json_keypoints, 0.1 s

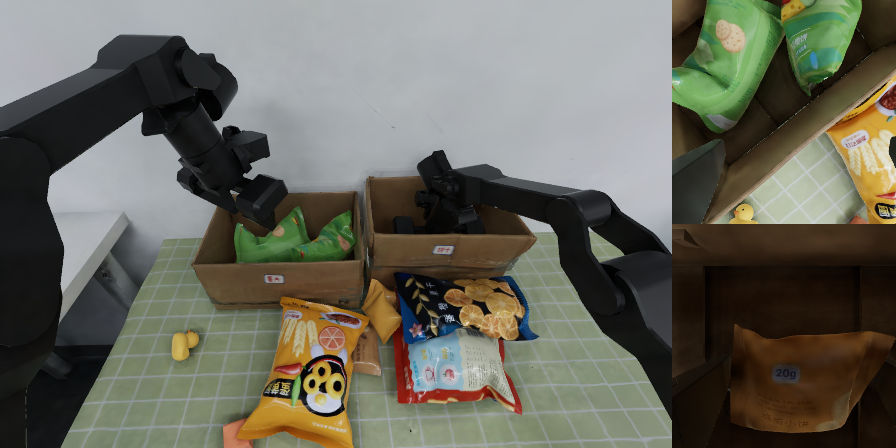R 568 -163 41, 34 -1 -94, 0 -100 1, 74. L 453 187 238, 12 -23 -97, -59 -80 12, 86. Camera 77 47 570, 73 1 -68, -1 -100 -2
{"right": {"points": [527.2, -162.3, 153.6, 568.5, -116.3, 40.5, 568.5, -210.4, 41.4]}, "left": {"points": [438.3, 215.4, 353.3, 421.2, 145.2, 243.9, 484.0, 229.6, 231.2]}}

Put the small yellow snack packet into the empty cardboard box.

{"right": {"points": [527.0, -162.1, 153.6, 568.3, -117.3, 40.5, 568.3, -209.0, 41.4]}, "left": {"points": [438.1, 215.4, 353.6, 421.0, 145.3, 244.1, 483.7, 229.4, 231.4]}}
